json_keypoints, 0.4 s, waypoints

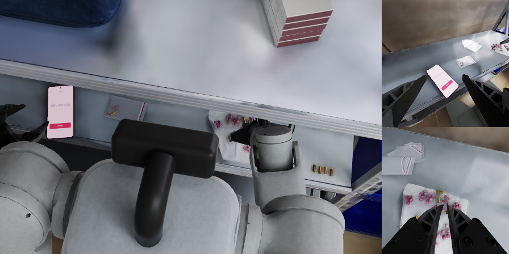R 377 -142 27, 53 17 -83, 31 -95 0, 13. L 254 399 139, 74 -33 -59, -41 -91 0, 82. Camera -87 -63 1232, 33 6 -94, 19 -98 0
{"right": {"points": [313.7, -163.4, 126.7, 371.8, -126.6, 27.0, 382.2, -158.2, 26.9]}, "left": {"points": [165.2, 438.8, 209.5, 232.8, 352.6, 138.8, 274.4, 445.9, 138.6]}}

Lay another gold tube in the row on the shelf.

{"right": {"points": [324.8, -150.4, 121.7, 380.6, -109.3, 22.3, 393.1, -139.5, 22.3]}}
